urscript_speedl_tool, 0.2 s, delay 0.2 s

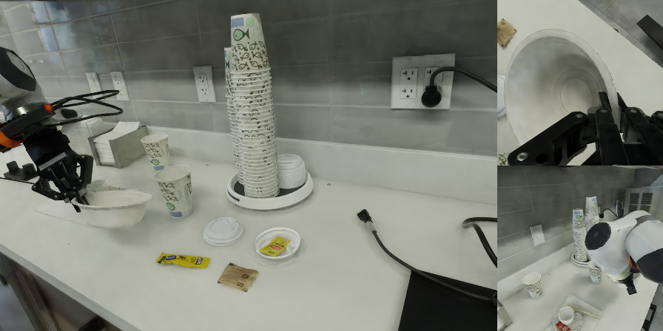R -373 290 567, 44 80 -41, -90 38 -24, 10. Camera 417, -5 39 92, 99 12 0

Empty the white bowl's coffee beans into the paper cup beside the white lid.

speedl(in_tool([-0.034, 0.053, 0.076, 0.06, -0.12, 0.33]), a=5)
rq_move(229)
